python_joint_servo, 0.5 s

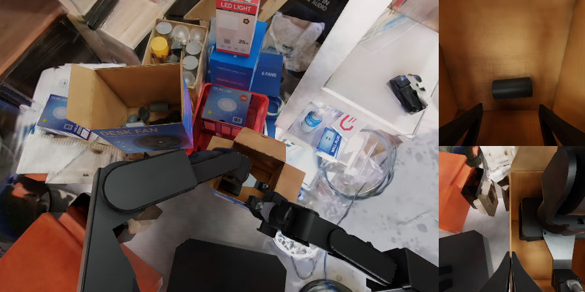R joints -55 32 71 -109 -62 6 53, 385 14 311, 18 68 -71, 97 -26 0, 2. L joints 85 -13 -122 67 67 -43 -45, 466 60 183, -3 0 -100, -96 27 3, 60. Camera 349 86 976, 27 5 -96, 17 -99 0
right.servo_j([-0.958, 0.559, 1.244, -1.901, -1.090, 0.103, 0.922])
right.gripper.move(0.002)
left.servo_j([1.481, -0.230, -2.134, 1.175, 1.162, -0.746, -0.789])
left.gripper.move(0.060)

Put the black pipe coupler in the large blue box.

right.servo_j([-0.958, 0.561, 1.246, -1.903, -1.087, 0.102, 0.918])
right.gripper.move(0.000)
left.servo_j([1.387, -0.235, -2.047, 1.163, 1.091, -0.699, -0.844])
left.gripper.move(0.061)
